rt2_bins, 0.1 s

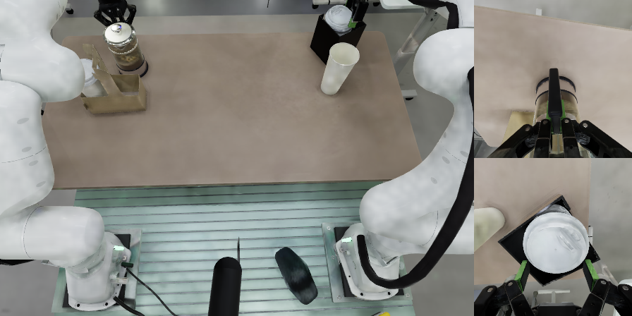R 679 -397 148, -1 0 -100, 100 -7 -1, 79. L 672 344 100, -25 -4 -97, 20 -98 -1, 11. Camera -147 3 886, 41 -2 -91, -3 -100 1

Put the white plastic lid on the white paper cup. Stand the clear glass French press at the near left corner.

0 128 128 133 128 128 128 15 127 128 131 128 128 128 255
